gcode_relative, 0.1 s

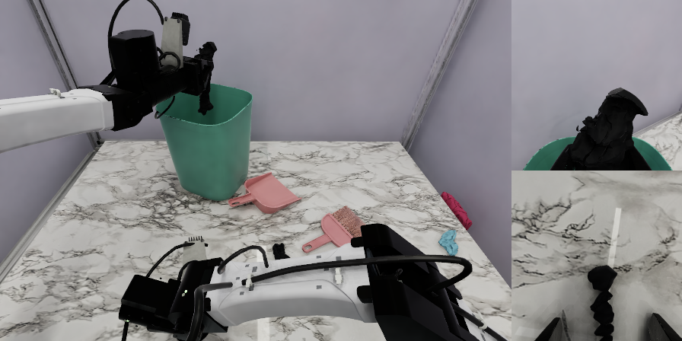R 183 101 15, 61 10 -78, 17 -99 1, 65. L 548 122 355, 89 -45 -2, -45 -89 0, 38. Camera -90 -1 568, 77 -1 -64, 0 -100 1

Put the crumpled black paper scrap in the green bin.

T1 G91 G1 X0.0 Y0.0 Z0.0 A0.4 B-0.1 C0.2 S25.4
T2 G91 G1 X0.0 Y0.0 Z0.0 A0.0 B0.0 C0.0 S77.0
